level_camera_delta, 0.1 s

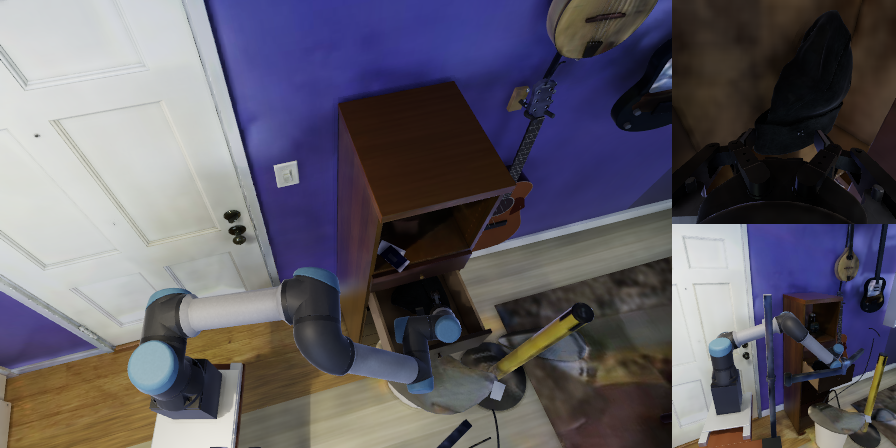R 367 1498 545, 12 84 53, -23 -50 84, 80. Camera 1325, 0 86 51, 100 0 0

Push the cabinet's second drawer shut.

R501475498496501499501
